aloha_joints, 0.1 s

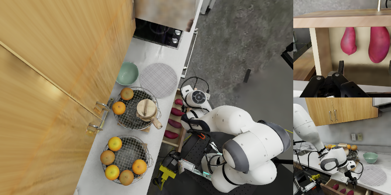R joints -5 3 -22 -160 -8 172 -40, 376 -188 206, 12 -11 -99, -35 92 -14, 68. Camera 353 220 1510, 18 -20 -96, -76 -65 0
[-0.082, 0.045, -0.384, -2.788, -0.135, 2.998, -0.694, 0.78]

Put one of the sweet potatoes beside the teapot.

[-0.103, 0.265, -0.315, -2.651, -0.074, 3.053, -0.684, 0.81]
